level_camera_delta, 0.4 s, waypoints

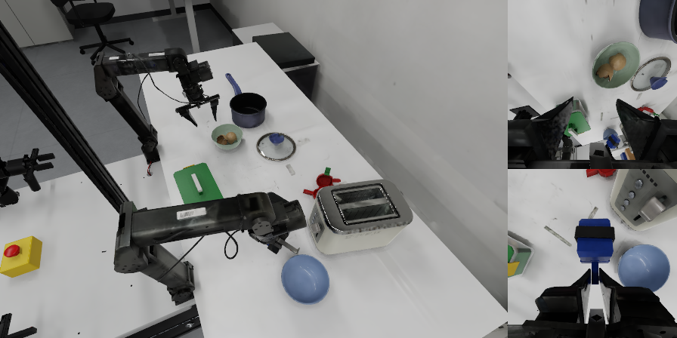R 45 669 293, 15 96 24, 82 1 -57, 12. L -189 648 764, 25 94 -24, 95 -18 27, 75. Camera 798, 0 78 63, 100 0 0

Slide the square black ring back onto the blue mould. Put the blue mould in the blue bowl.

R544507400487529510488 L500500500500500500501
